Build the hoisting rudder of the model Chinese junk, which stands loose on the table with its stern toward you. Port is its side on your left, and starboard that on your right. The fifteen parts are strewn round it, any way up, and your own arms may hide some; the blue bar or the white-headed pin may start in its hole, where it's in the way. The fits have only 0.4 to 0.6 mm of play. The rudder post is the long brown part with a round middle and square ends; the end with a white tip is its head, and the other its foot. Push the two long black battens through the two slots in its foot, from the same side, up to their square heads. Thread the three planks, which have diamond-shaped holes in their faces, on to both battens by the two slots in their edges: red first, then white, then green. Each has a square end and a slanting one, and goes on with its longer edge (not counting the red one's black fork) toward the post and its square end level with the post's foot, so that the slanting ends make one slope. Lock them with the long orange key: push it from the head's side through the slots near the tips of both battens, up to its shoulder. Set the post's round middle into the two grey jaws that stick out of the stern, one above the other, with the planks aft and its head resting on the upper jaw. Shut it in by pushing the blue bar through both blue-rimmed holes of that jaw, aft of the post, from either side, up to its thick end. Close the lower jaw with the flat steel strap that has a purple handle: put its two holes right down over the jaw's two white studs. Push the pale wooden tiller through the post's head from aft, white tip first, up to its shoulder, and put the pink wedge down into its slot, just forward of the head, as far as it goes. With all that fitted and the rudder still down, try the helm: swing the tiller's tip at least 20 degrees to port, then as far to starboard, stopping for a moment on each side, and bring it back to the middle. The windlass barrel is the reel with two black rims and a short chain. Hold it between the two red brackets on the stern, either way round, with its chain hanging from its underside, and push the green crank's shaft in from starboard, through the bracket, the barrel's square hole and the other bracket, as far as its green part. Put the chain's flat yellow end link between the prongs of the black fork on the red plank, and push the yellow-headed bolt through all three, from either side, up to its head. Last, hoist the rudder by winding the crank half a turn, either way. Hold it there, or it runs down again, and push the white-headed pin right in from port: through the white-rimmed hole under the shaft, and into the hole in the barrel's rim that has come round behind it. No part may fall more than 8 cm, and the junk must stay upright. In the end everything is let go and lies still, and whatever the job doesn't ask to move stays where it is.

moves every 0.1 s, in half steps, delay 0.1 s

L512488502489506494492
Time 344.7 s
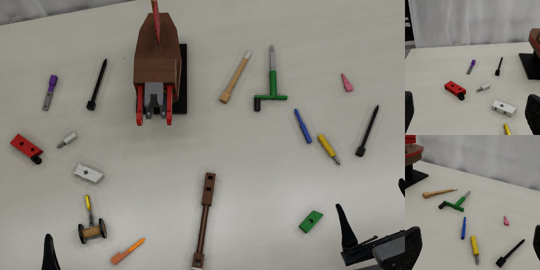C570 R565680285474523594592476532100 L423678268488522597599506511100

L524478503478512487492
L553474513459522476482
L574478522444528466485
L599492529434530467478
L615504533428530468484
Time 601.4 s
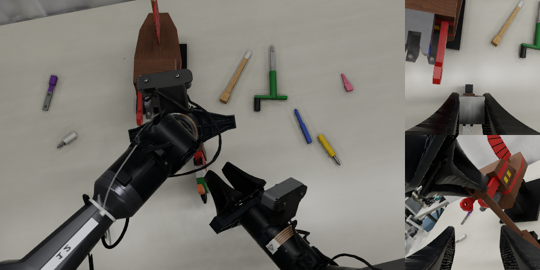C570 R504679296439514578568559543040 L484681317503589546600495503020

L422500514510512515490
L439492518511508508490
L468490514510506501490
L487492510508506499490
L497492508508504499490
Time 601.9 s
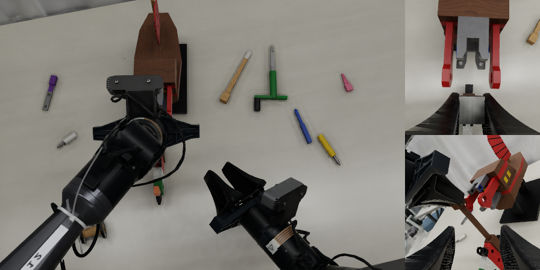C570 R504679296439514578568559543040 L474681318500588548600500500020

L501494506506504499490
L501494504506502499490
L501494504506504499490
L499494504
L499494504
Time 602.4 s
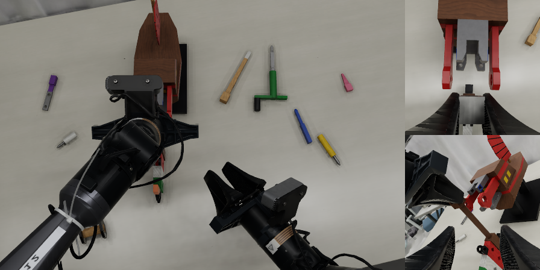C570 R504679296439514578568559543040 L475681319501587549600499499020

L497496504
hold
hold
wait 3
L500502514
L501502524
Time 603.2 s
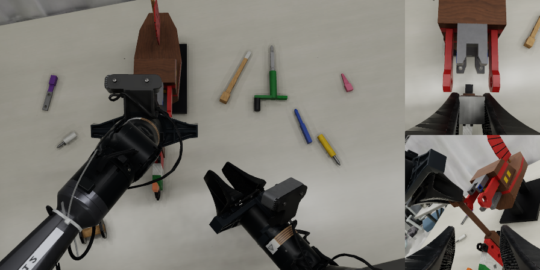C570 R504679296439514578568559543040 L474680319501586550600500498020

L502502531502500500490
L505502525
L507502521
L505500521
L505500523
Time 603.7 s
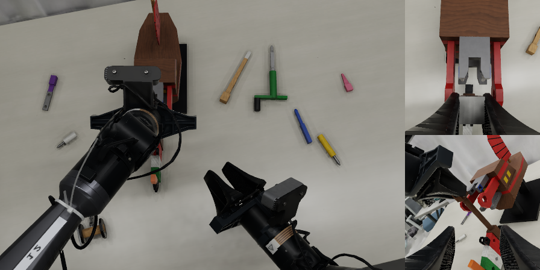C570 R504679296439514578568559543040 L474680324501586551600500498020

L505502523
L505504521
L506504517
L505502511
L505502505
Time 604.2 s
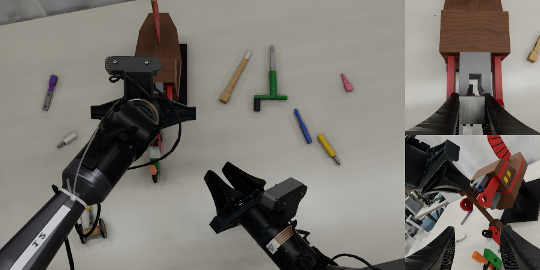C570 R504679296439514578568559543040 L474680327500585552600501498020

L506504501
L506504501
L506504501
L506504501
L504502501
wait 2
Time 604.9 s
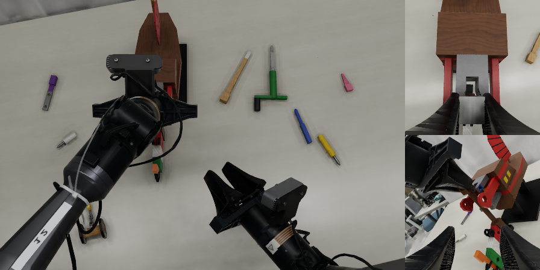C570 R504679296439514578568559543040 L474681328501586551600500498020

hold
hold
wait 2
L501500504
L503500510
L502500514
